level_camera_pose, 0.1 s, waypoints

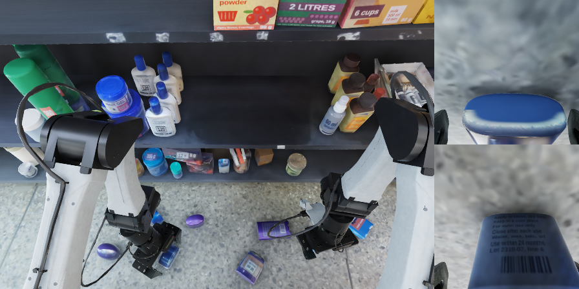R 285 760 143, 6 97 -23, 96 1 28, 90. L -134 794 131, 32 93 -20, 49 2 87, 90. Camera 554, 0 85 53, 100 0 0
R571690286506597477596501528090 L466699283532593480549502587090

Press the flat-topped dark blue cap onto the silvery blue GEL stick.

R572691289506598481596500528089 L467699285533593483549499587089
